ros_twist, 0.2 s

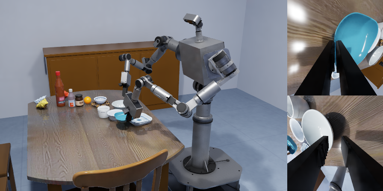R 370 -347 96, 23 39 -89, -45 -77 -45, 26. L 466 62 85, 11 -41 -91, 21 -88 42, 3. Camera 949 1680 858, -32 -88 -34, -94 34 0

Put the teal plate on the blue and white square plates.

right_twist: {linear: {x: 0.000, y: 0.000, z: 0.000}, angular: {x: 0.00, y: 0.00, z: 0.00}}
right_gripper: {position: 0.027}
left_twist: {linear: {x: -0.231, y: -0.095, z: 0.057}, angular: {x: 0.00, y: 0.00, z: 0.00}}
left_gripper: {position: 0.000}
